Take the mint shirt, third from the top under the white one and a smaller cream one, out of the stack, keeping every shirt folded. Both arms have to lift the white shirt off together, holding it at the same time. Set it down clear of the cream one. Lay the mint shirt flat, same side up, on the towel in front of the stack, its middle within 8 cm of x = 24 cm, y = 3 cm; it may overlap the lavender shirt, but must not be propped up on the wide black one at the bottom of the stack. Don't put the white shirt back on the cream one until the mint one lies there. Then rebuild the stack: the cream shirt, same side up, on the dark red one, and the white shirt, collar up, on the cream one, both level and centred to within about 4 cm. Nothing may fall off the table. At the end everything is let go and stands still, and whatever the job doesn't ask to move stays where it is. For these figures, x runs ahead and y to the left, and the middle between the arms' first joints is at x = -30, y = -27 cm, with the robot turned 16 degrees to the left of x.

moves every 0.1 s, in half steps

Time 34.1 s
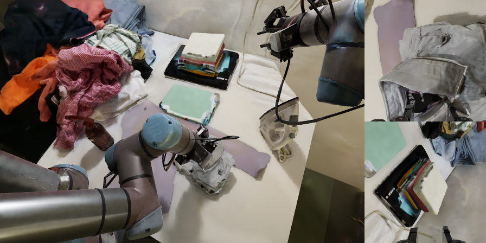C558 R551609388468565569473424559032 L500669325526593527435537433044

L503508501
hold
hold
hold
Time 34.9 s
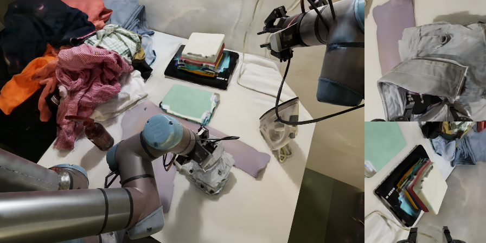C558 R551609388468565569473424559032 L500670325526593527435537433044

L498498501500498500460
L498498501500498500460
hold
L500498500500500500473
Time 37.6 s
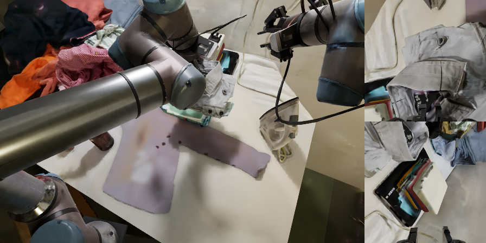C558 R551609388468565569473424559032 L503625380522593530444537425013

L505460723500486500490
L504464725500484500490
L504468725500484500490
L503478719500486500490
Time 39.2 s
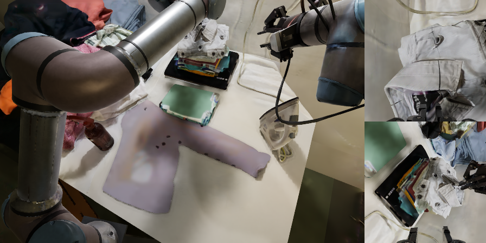C558 R551609388468565569473424559032 L506634452517593533456537418012

L497534503
L498520501
L498512501
L498508501
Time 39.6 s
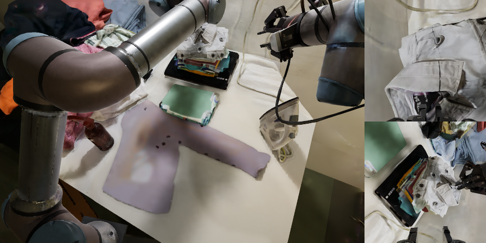C558 R551609388468565569473424559032 L506637452517593533456537418012

L498506501
L498504501
hold
hold
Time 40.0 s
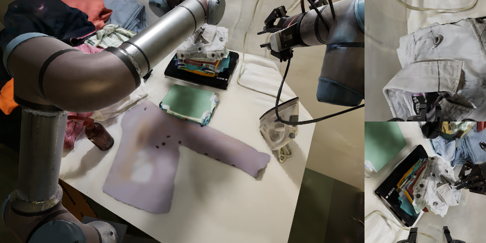C558 R551609388468565569473424559032 L506638452517593532456537418012

hold
hold
L500496500500498500532
L500494500500498500532
L500488500500498500532
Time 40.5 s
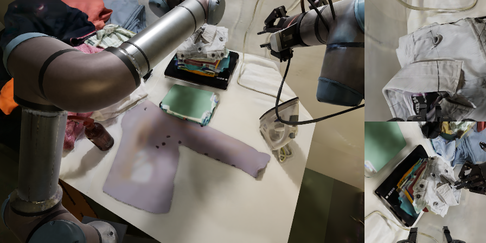C558 R551609388468565569473424559032 L505638452517593532456537418018

L500482500500500500532
L500458500502500499519
L502434499502500499505
L497406486
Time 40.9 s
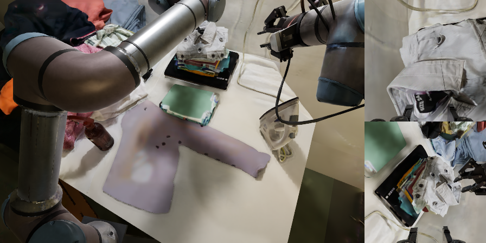C558 R551609388468565569473424559032 L505635452517593532456537418044

L490384471505500496500
L475382434510500494500
L464384400516500491500
L451392369520500490500
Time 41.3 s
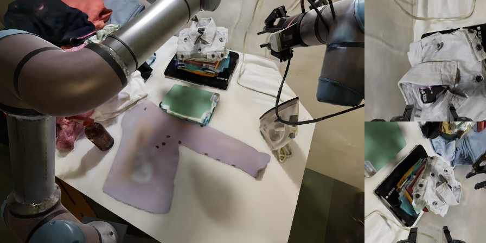C558 R551609388468565569473424559032 L503621446519592536457540419044

L443398350523500488500
L454424378520500490500
L467448414514500492500
L481470449508500494500
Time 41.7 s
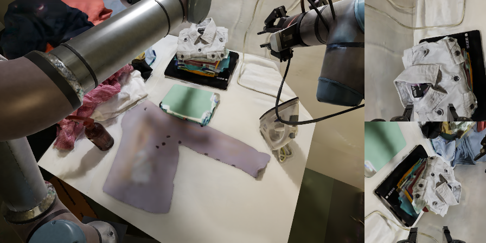C558 R551609388468565569473424559032 L497612432522588543459548423044

L491484473
L497490486
L500494494
L501496497
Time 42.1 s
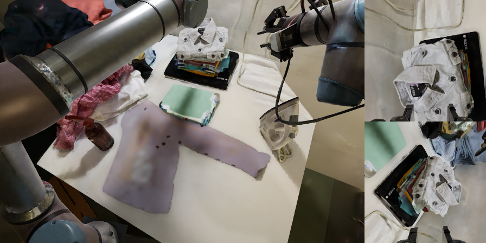C558 R551609388468565569473424559032 L496610429523587544459550423044

hold
hold
hold
hold
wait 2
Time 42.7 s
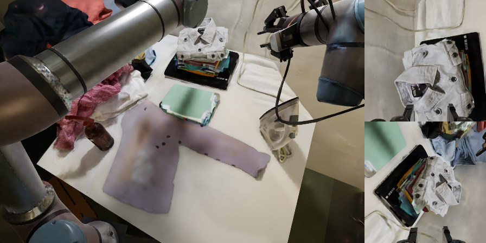C558 R551609388468565569473424559032 L497610429524587544460550423044

hold
hold
hold
hold
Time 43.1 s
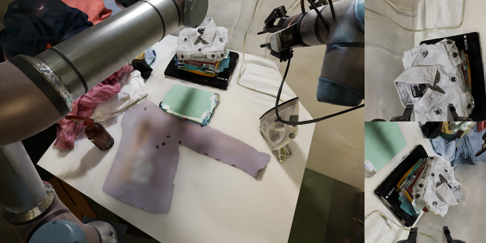C558 R551609388468565569473424559032 L497610429523587544459550423044

hold
hold
hold
hold
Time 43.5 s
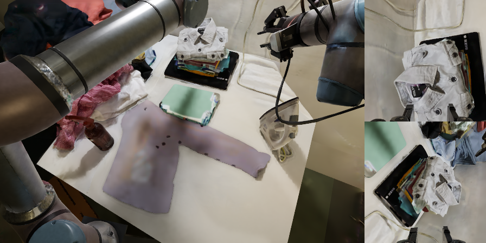C558 R551609388468565569473424559032 L497610429523587544459550423044

done
